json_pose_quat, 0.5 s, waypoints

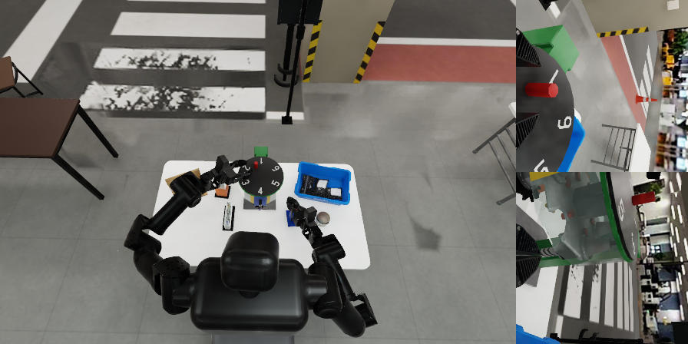R 463 -176 230, 86 46 -23, 44 -89 -11, 0. L 569 32 365, 55 -77 -34, -81 -59 1, 48. Camera -106 -16 1473, 51 0 -86, 2 -100 1
{"right": {"position": [0.463, -0.176, 0.230], "rotation": [0.182, -0.770, -0.147, -0.594], "gripper": 0.000}, "left": {"position": [0.569, 0.032, 0.365], "rotation": [0.265, 0.729, -0.370, 0.512], "gripper": 0.048}}

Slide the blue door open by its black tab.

{"right": {"position": [0.401, -0.096, 0.274], "rotation": [0.259, -0.676, -0.248, -0.644]}, "left": {"position": [0.569, 0.033, 0.365]}}
